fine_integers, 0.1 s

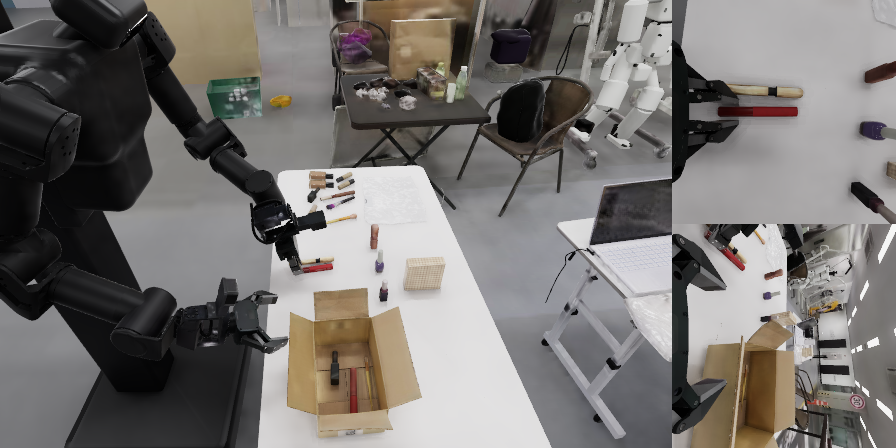R 383 -247 119, 91 30 -29, 29 -95 -7, 107. L 382 4 27, 24 5 -97, 18 -98 0, 24. Camera 492 -793 860, 0 77 -64, 100 -1 0
38342,-24719,11878,-23326,-2819,-17098,10660,38231,384,2695,-30816,-2780,-3808,2427

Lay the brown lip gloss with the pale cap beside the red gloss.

38342,-24719,11878,-23326,-2819,-17098,10660,38235,861,5147,-30809,-2817,-3822,2450
